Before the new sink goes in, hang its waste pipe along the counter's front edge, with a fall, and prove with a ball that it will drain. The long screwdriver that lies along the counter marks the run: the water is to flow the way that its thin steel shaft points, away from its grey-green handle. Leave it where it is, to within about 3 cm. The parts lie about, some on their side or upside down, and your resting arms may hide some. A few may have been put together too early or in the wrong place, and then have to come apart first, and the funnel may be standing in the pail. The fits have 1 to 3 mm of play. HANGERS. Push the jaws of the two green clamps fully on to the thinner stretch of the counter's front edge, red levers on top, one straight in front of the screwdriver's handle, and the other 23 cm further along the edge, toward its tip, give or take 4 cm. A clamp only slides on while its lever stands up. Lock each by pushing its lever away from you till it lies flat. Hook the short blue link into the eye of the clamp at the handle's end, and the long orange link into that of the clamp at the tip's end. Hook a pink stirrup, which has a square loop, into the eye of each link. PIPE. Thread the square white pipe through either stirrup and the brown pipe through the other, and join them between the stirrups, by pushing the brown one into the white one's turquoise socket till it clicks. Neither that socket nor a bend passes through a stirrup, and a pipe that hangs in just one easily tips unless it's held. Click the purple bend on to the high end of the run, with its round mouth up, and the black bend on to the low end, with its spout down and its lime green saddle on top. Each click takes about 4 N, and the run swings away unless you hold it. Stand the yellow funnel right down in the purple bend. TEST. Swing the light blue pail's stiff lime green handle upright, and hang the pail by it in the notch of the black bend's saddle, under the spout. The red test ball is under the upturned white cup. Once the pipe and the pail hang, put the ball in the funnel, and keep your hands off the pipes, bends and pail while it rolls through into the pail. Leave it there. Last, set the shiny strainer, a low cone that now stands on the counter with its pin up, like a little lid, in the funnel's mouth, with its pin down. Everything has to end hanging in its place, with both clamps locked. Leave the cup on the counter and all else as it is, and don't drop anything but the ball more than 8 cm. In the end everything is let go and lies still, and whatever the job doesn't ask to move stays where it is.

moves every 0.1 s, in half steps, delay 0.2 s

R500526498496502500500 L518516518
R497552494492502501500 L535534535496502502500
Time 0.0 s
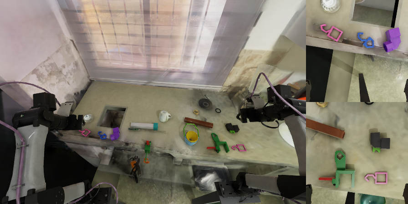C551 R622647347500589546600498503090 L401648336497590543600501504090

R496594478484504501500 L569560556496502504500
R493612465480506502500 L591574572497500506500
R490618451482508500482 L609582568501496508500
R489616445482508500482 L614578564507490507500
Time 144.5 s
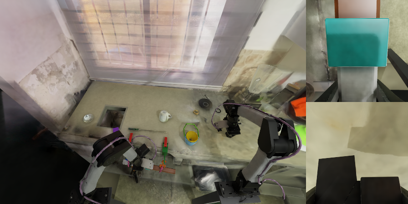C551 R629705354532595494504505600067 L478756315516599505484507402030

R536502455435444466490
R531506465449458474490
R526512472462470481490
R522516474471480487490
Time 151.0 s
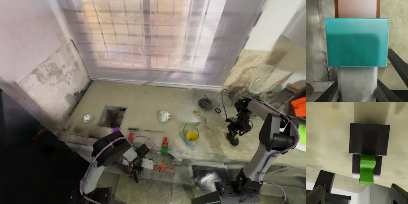C551 R632700345501595469597507523063 L478756315516599505484507402030

R521478514517502486500
R521480512515502487500
R517486509509500489500
R511496505503500492500
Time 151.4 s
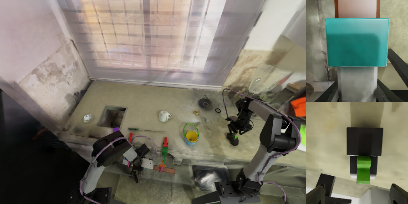C551 R632698347502597474598504521063 L478756315516599505484507402030

R506502501
hold
hold
hold
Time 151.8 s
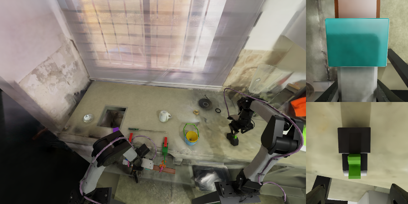C551 R634697348506597478598499521063 L478756315516599505484507402030

hold
R498502498
R498502498
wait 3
R497522490
R496542482
R498556478500498502500
R501556488
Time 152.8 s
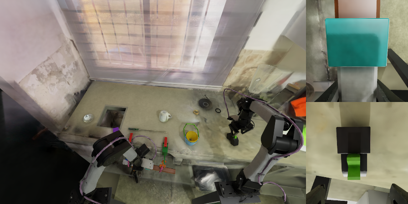C551 R634700345506597475598500521063 L478756315516599505484507402030

R504548502508498501500
R507540507510498501500
R507534511510498501500
R505534508508498501500
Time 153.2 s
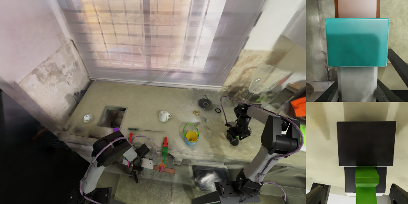C551 R633708341505596473598500521063 L478756315516599505484507402030

R505524508506496501500
R503516508
R503508510
R503506506
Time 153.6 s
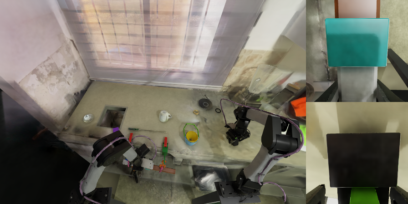C551 R634712341506597476598499521063 L478756315516599505484507402030

R502506504
R500504502
R500504502
R500504500
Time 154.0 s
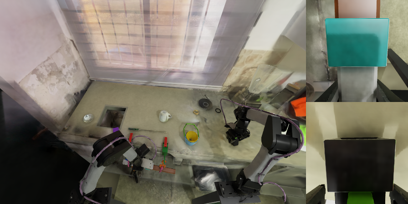C551 R634712342506597478598499521063 L478756315516599505484507402030

R500504500
hold
hold
hold
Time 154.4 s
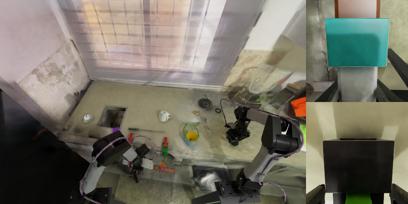C551 R634712342506597478597499522063 L478756315516599505484507402030

hold
hold
R498500500500502500460
R500500500500502500460
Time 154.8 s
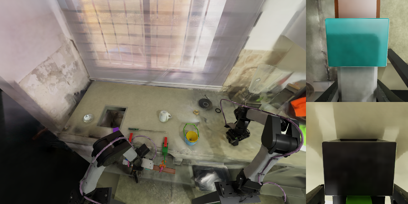C551 R634713342506597477597500522063 L478756315516599505484507402030

R500500500500502500479
R500500500500502500491
R500500500500502500491
R500500500500502500491
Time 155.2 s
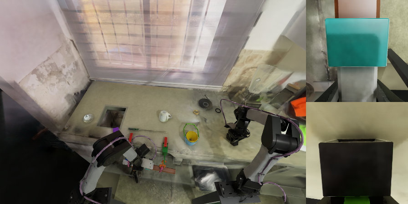C551 R634713342505597477598500522032 L478756315516599505484507402030

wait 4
R500474500
R500448500
R470426497502492498490
R439410493504486496490
R389416476508474495490
R358426463510464495490
R348450438510462497490
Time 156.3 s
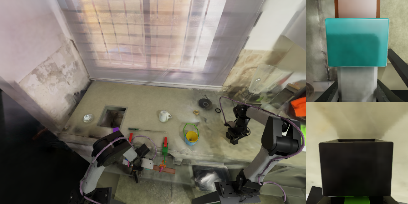C551 R627704342507597478596499528032 L478756315516599505484507402030

R352470415508462499490
R366488398510464501490
R376496393512462503490
R388512390517460509490
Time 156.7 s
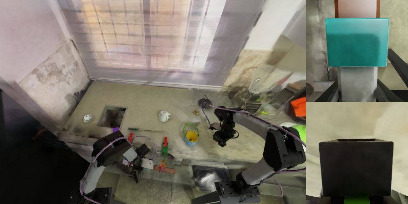C551 R603700333513598485587497550032 L478756315516599505484507402030

R392526393519458514490
R400552399520456522490
R399570407521454528490
R397594431519454536490
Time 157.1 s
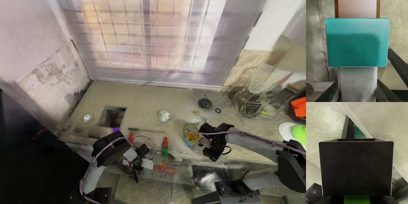C551 R585703312514599492569496573032 L478756315516599505484507402030

R385610454520456546490
R379626493521460554490
R373636518521460558490
R377638543530458564490
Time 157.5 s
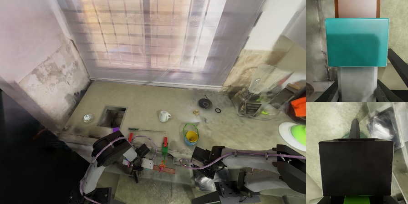C551 R573723295504600498544500590032 L478756315516599505484507402030

R377636561537454571490
R386616567543456570490
R390598572544460568490
R392570566539470559490
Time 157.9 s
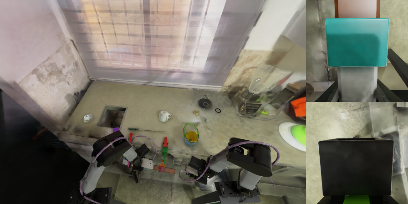C551 R568749296490599501529502596032 L478756315516599505484507402030

R395546556532480547490
R394522548526486540490
R403518541521490532490
R438508524514492521490
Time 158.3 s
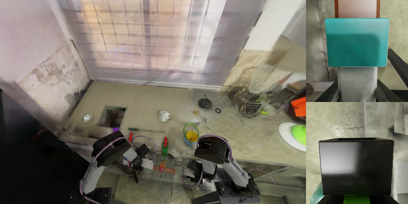C551 R561763301474596509521496598032 L478756315516599505484507402030

R467498511509492513490
R477490508509494509490
R480488506509494509490
R482490506507494507490
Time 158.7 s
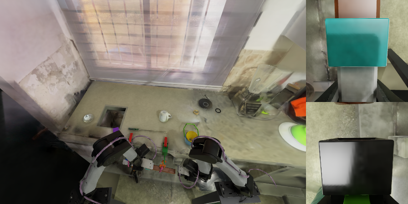C551 R555765304468594512520494598032 L478756315516599505484507402030

R484490505507494507490
R486492503507496505490
R490494503504496504490
R494496503
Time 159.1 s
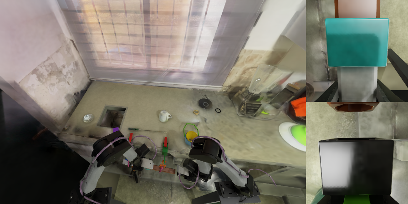C551 R554765304466593513518493598032 L478756315516599505484507402030

R496496504
R498498504
R498498504
R498498504
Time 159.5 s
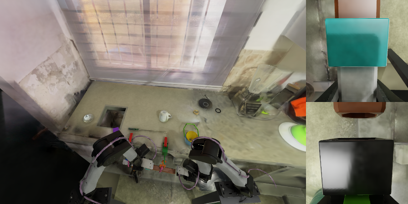C551 R553764304465593514517492598032 L478756315516599505484507402030

R498498504
hold
R492498503502502504490
R484500503503502506490
R478498506503502506490
R478500504
R484500501
R490502499
R498502496
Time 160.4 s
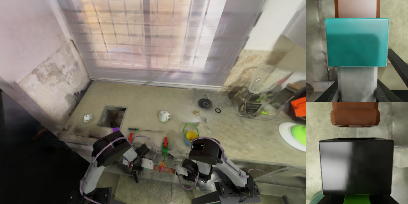C551 R550764305463591516516490598032 L478756315516599505484507402030

R500502496
hold
hold
hold
hold
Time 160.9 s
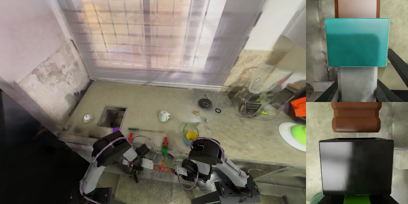C551 R550764305463592515517490598032 L478756315516599505484507402030

hold
hold
hold
R496502502
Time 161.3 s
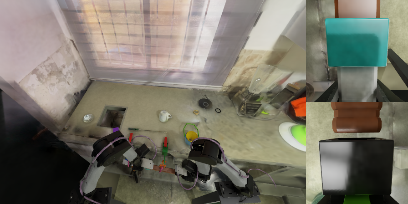C551 R550764304463592515518491598032 L478756315516599505484507402030

R492502503
R494502503
hold
hold
hold
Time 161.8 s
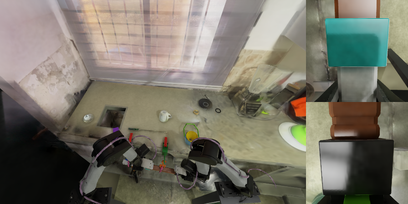C551 R549764305463592515518491598032 L478756315516599505484507402030

R502504498
R502508498
R500508498
R500506500
R496506500
R492506501
R486504503
R484502503
R486500503
